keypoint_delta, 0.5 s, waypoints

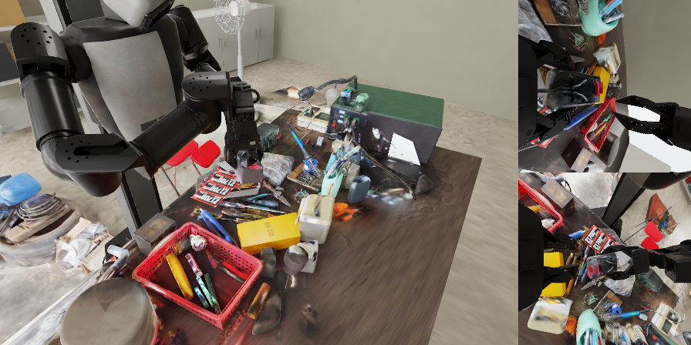R -48 523 720, -5 93 37, 99 0 14, 27. L -37 608 815, 26 51 -82, -92 -13 -36, 77. Camera 733, 0 61 79, 100 -1 0

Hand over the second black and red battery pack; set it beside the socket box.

R501500501503500499494500498 L510497651646499545536491560
